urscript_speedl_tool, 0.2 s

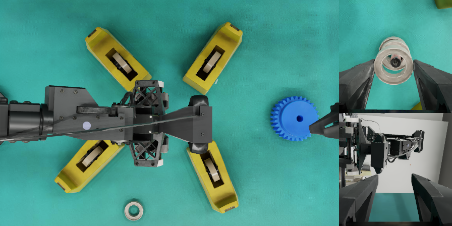R 239 488 -16, -96 -12 -24, 14 -99 -7, 37. L -21 647 -5, 23 97 0, -1 0 -100, 40. Camera 722, 0 100 2, 100 0 0

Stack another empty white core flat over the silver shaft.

speedl(in_tool([0.003, -0.001, 0.000, 0.00, 0.00, 0.00]), a=5) # right
rq_move(111) # right
speedl(in_tool([-0.016, 0.008, 0.020, 0.00, -0.01, 0.00]), a=5) # left
rq_move(128) # left
